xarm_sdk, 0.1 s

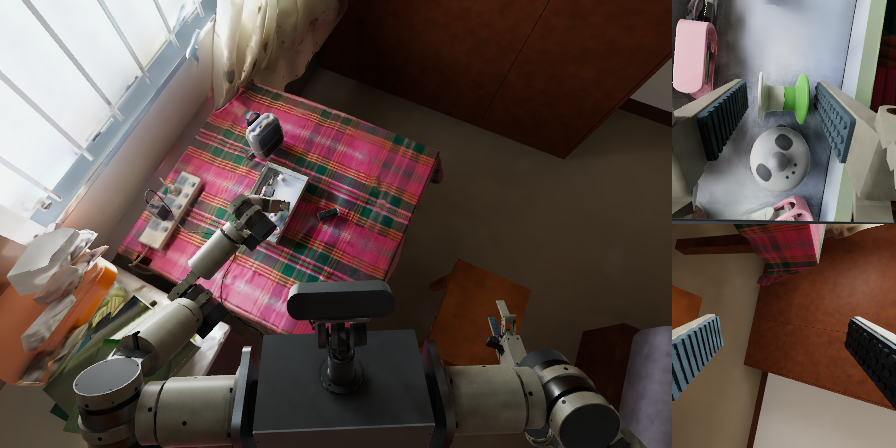R 212 -448 96, 92 0 -39, 39 1 92, 76. L 585 173 29, 39 -21 -90, -27 -96 10, 46. Camera 44 17 1248, 36 -2 -93, -4 -100 1
right.set_servo_cartesian([211.6, -447.7, 95.9, 112.7, 0.5, 90.0])
right.set_gripper_position(850)
left.set_servo_cartesian([584.6, 172.8, 29.3, 173.5, -25.6, -12.9])
left.set_gripper_position(512)

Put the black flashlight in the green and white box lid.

left.set_servo_cartesian([584.7, 172.8, 43.4, 173.4, -25.7, -12.9])
left.set_gripper_position(510)
